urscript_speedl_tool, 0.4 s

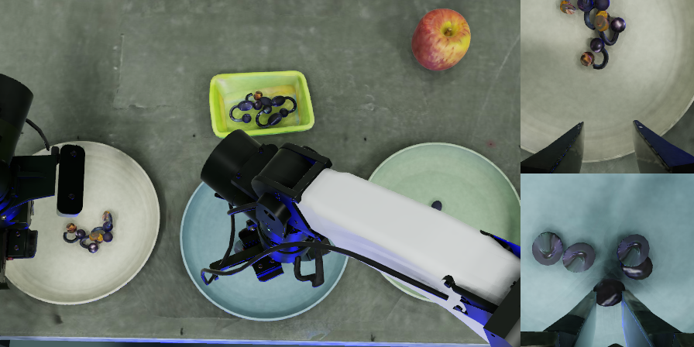R 35 843 200, 1 100 -2, 91 0 41, 15. L -251 790 221, 0 100 -1, 4 -1 -100, 30. Camera 866, 1 94 34, 100 -1 0

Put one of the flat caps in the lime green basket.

speedl(in_tool([-0.002, 0.001, -0.122, 0.01, 0.01, 0.01]), a=5) # right
rq_move(229) # right
speedl(in_tool([0.000, 0.000, 0.000, 0.00, 0.00, 0.00]), a=5) # left
rq_move(170) # left
